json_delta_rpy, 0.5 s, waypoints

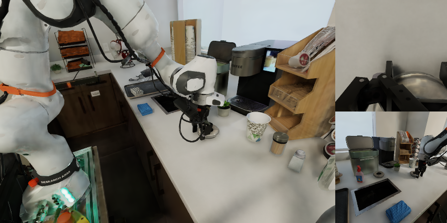R 550 -53 14, -7 1 -100, 3 100 1, 60. Camera 202 -547 484, 34 80 -49, 90 -43 -9

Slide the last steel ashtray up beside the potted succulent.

{"arm": {"position": {"x": 32.7, "y": -3.8, "z": -7.9}, "rotation": {"roll": -0.8, "pitch": 0.5, "yaw": -0.5}}}
